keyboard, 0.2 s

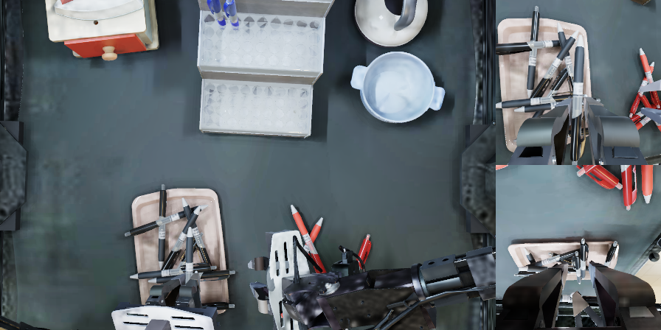R 18 755 -153, -42 91 -3, 7 0 -100, 22. L -83 759 -160, 27 89 38, 95 -30 3, 8. Camera 852, 1 100 2, 100 -1 0

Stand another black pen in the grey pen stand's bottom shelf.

R> x1 L> r11 w15 k3 q5 l5 x8
